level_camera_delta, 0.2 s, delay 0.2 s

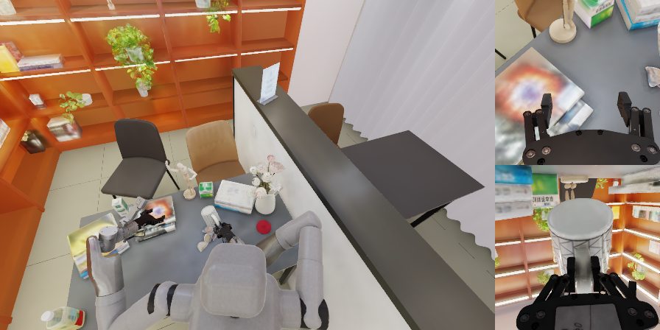R -122 1054 493, -63 27 73, -76 0 -66, 16. L -419 944 492, 34 59 74, 90 2 -43, 70. Camera 1176, 2 75 66, 100 -3 0

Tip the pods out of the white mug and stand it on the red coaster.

R501500500442525568484
